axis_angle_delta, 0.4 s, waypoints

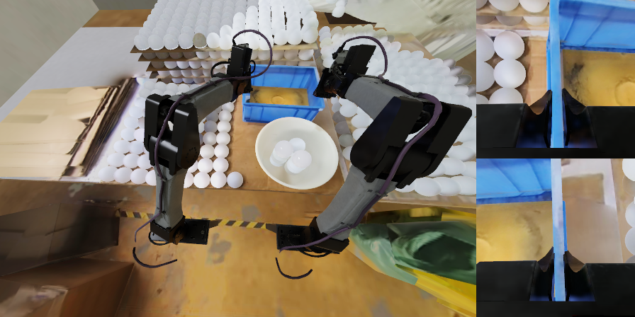R 597 -313 123, 82 -1 -57, -6 -100 -7, 9. L 609 13 138, 87 -13 -47, -6 -99 15, 11. Camera 56 6 564, 40 4 -91, 6 -100 -2

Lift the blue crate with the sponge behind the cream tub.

right position: 1.4 0.8 -2.7; rotation: 0.43 -0.63 0.65 4.7; gripper: 0.0
left position: -0.1 0.7 -5.4; rotation: 0.76 0.30 0.57 4.2; gripper: 0.0
